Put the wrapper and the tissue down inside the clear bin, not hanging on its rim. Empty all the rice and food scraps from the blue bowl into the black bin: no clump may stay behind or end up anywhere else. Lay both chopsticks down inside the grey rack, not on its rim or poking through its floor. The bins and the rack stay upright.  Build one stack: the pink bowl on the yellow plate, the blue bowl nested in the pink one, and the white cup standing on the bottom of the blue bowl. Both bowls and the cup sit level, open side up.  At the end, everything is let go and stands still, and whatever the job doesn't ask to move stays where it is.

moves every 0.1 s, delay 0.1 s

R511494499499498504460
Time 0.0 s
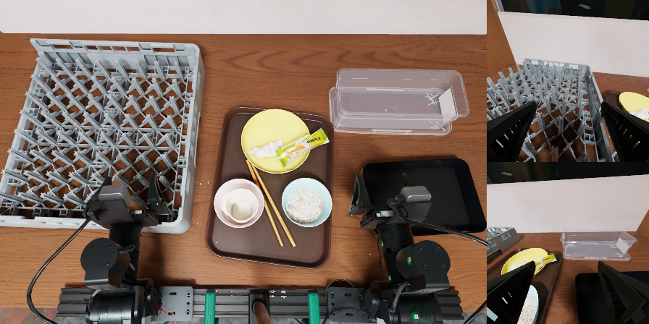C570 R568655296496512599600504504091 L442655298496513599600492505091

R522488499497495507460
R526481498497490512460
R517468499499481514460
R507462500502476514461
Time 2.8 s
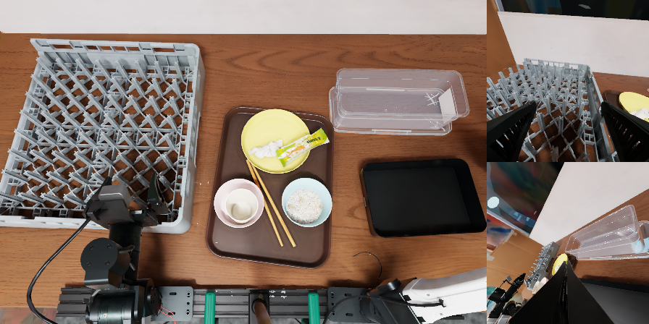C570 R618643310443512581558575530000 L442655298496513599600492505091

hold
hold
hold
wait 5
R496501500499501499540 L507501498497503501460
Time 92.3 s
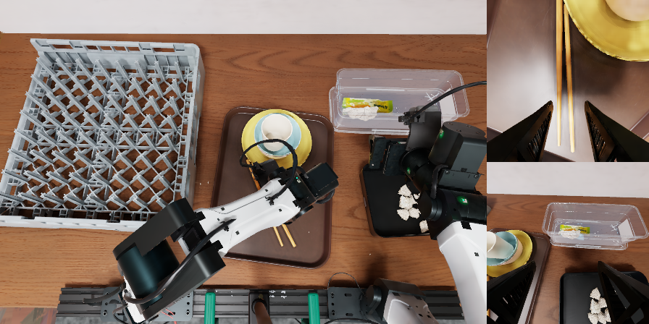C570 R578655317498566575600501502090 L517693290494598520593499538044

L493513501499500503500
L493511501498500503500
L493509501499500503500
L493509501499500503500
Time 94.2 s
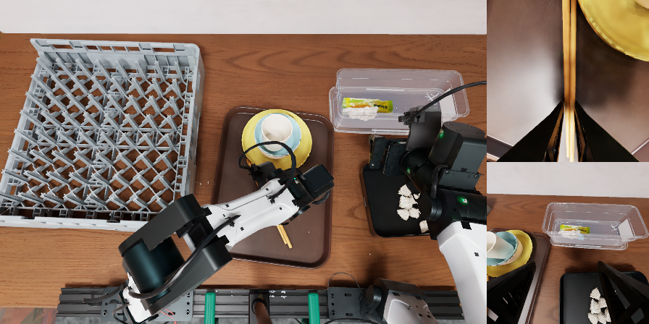C570 R578655317498566575600501502090 L515696290491598518593502538014

L490474490
L488463488
L494444492503500495490
L498431493505500493490
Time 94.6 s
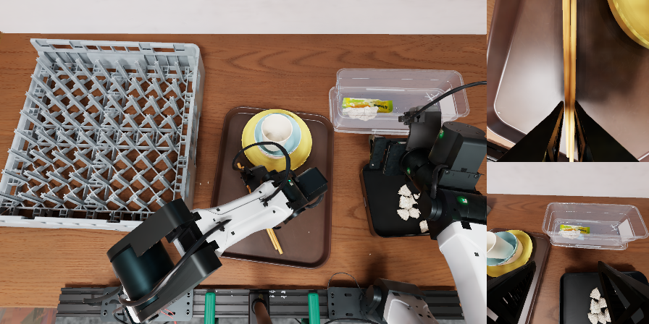C570 R578655317498566575600501502090 L508693286485598515592508537014

L506443499506500492490
L515460505507500490490
L513475504505500492490
L510480502504500494490
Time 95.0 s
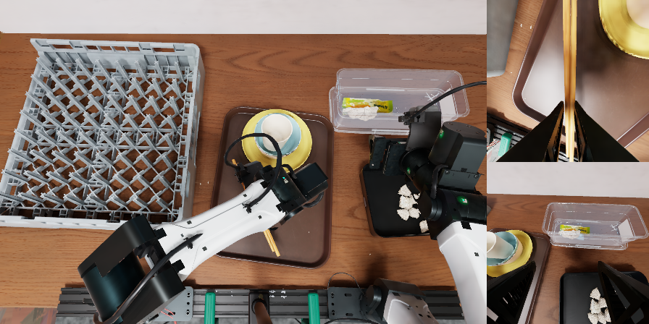C570 R578655317498566575600501502090 L506682285486598516592507537014

L511480502504500493490
L511480502505500493490
L510482502504500494490
L507486502503500495490
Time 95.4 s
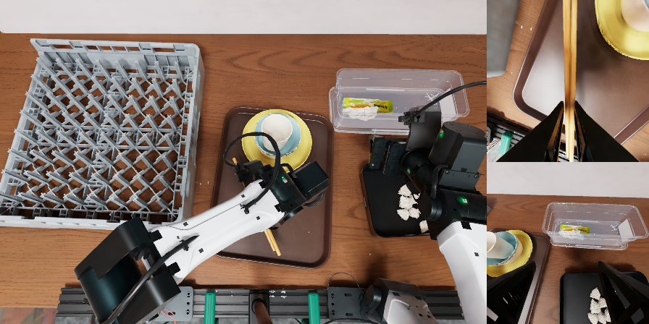C570 R578655317498566575600501502090 L507679286488598517593504537014

L504494500
L501499498
hold
hold
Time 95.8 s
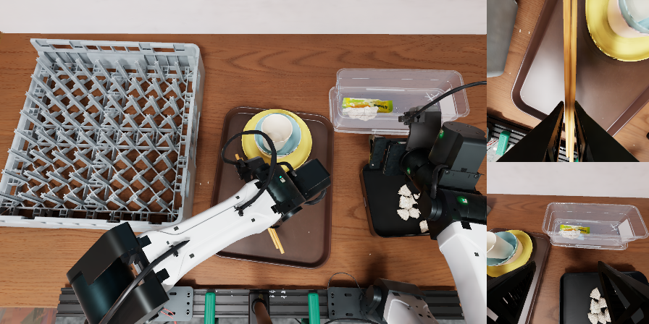C570 R578655317498566575600501502090 L508677286492598519593501537014

hold
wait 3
L490497506500501500490
L481493512500503500490
L470490518500506501490
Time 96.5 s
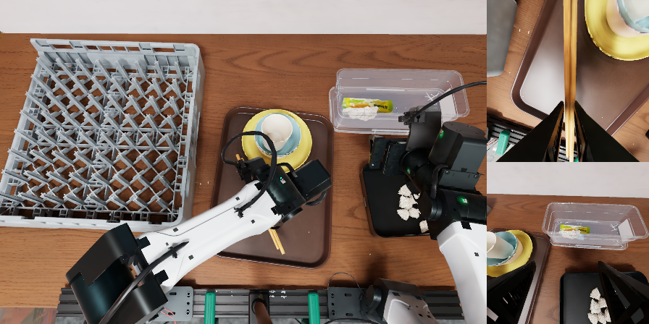C570 R578655317498566575600501502090 L508676287493598520593500537014

L461491521499508502490
L460493521498510503490
L460494519497512503490
L460495519496513503490
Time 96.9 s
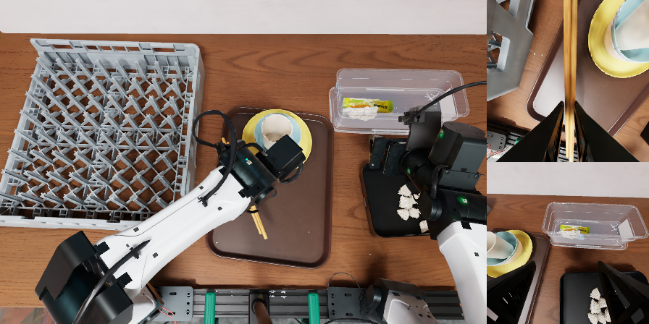C570 R578655317498566575600501502090 L498670295495597523594497534014

L460495518496514503490
L472499510496512503490
L474498510496512502490
L471496513496512501490
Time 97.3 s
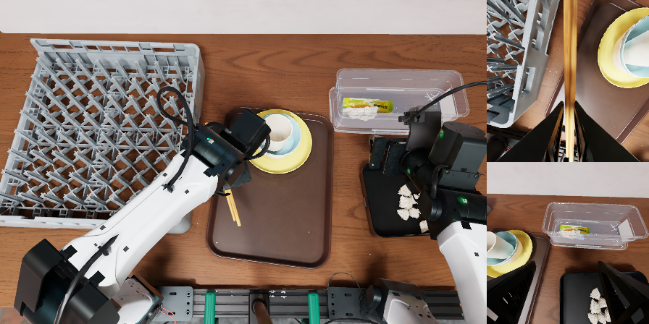C570 R578655317498566575600501502090 L486666301494597522597500526014

L464492520497511501490
L476493515499510500490
L479490517500511499490
L476488519499512499490
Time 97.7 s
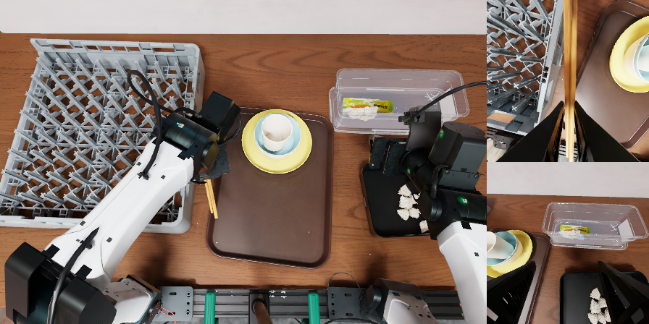C570 R578655317498566575600501502090 L477665306494598520598502521014

L468485525500512499490
L479489518500511499490
L479492518499512499490
L475492519498512499490
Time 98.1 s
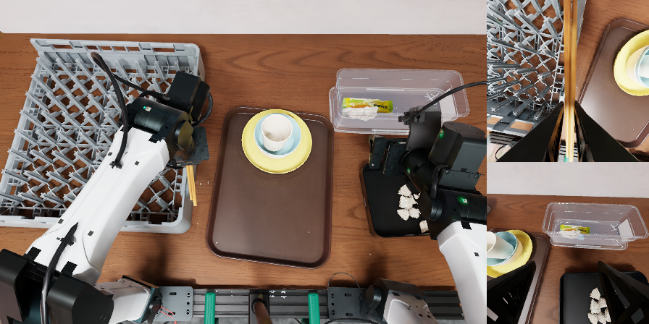C570 R578655317498566575600501502090 L468660312496598521599501514014

L468490525498511499490
L478497519497510500490
L479505519497511500490
L475510521497512499490
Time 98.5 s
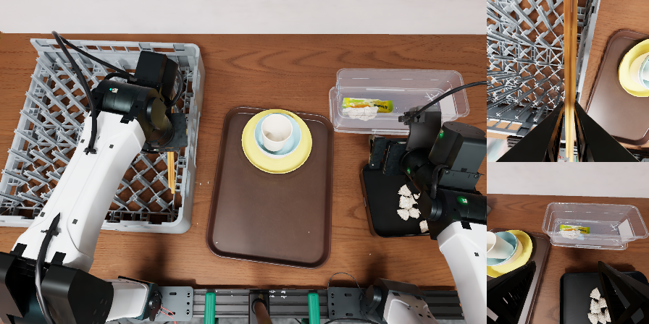C570 R578655317498566575600501502090 L459656318497598522600502507014

L469511524497511499490
L474522522498511499490
L480533520499511498490
L486533512497509498490
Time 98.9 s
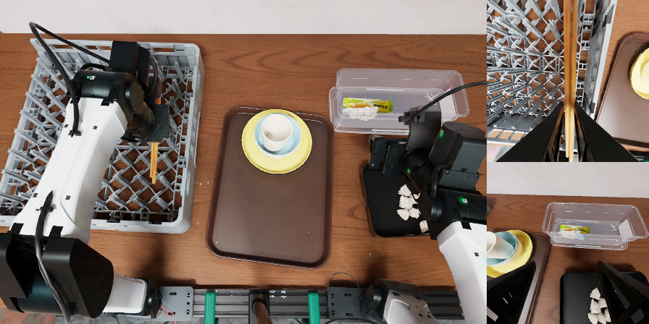C570 R578655317498566575600501502090 L450658327498597525600502500014

L491545501494507498490
L496549499494505498490
L497542496494504498490
L497540494494503498490
